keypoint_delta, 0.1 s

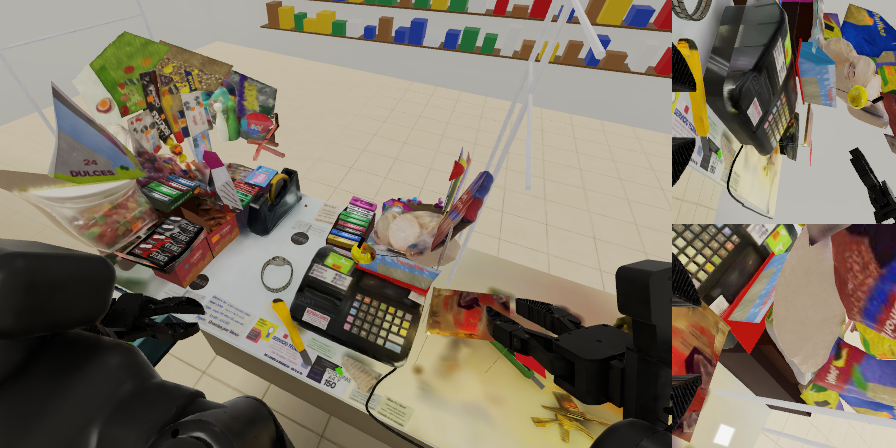R 259 427 242, -23 57 79, 96 2 27, 47. L -291 591 322, 99 10 3, 4 -6 -100, 32. Camera 691, 0 70 71, 100 0 0

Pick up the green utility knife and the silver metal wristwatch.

R500500500504500501496500499 L531488507503488517499489508
